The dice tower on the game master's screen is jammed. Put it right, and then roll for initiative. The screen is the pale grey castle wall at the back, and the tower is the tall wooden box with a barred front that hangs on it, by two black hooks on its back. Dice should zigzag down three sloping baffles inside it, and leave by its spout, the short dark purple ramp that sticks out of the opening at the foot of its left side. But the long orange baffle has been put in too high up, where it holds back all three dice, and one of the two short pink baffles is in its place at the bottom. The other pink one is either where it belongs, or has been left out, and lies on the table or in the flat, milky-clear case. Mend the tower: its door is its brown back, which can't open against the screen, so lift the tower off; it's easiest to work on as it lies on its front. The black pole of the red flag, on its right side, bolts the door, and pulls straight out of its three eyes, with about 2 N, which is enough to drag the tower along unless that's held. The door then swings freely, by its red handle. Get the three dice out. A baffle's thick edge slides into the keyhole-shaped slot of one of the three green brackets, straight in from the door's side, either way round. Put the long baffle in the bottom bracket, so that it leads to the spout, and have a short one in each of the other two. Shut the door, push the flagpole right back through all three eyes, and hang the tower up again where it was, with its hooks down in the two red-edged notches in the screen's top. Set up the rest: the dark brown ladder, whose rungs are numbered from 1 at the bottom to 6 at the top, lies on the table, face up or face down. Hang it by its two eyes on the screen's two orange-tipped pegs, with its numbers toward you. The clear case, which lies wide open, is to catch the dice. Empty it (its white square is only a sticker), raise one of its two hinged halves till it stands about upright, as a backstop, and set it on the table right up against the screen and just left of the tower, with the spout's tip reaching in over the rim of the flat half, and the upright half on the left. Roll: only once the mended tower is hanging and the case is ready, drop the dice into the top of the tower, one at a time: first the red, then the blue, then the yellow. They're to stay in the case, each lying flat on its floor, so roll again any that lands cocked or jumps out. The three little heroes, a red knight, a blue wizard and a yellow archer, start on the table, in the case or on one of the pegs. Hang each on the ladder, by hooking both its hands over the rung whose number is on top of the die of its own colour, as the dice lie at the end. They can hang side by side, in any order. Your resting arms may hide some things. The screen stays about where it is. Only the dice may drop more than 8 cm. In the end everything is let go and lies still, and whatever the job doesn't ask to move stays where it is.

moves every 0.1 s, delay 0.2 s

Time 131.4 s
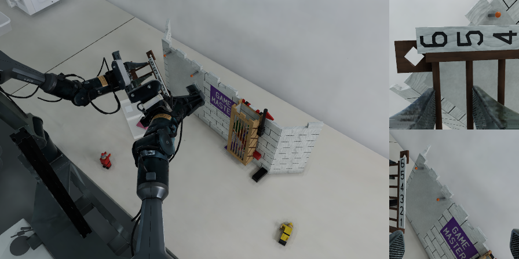C552 R493660398516531594584446503100 L469697456583510554527578443034

L535512480541504520490
L532508490534502515490
L531504499527501511490
L526497508517500504490
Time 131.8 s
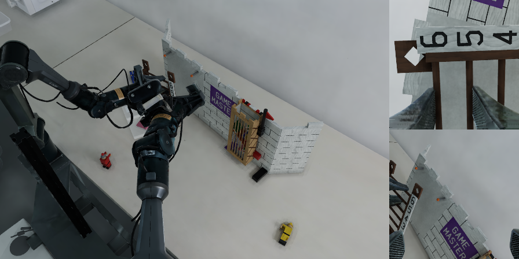C552 R493660398516531594584446503100 L480705450585511551499598481034

L521492511509500499490
L513488509504500496490
L508487505503500496490
L505487502502500496490
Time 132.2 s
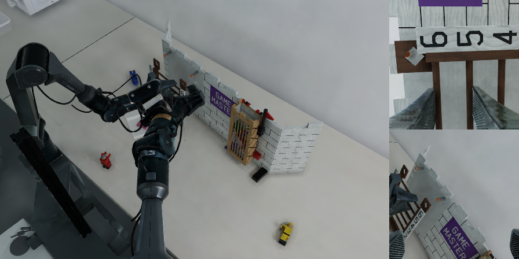C552 R493660398516531594584446503100 L487708452585510552492599493034

L504487501502500496490
L504488501502500496490
L504487501501499496490
L503489501501499497490
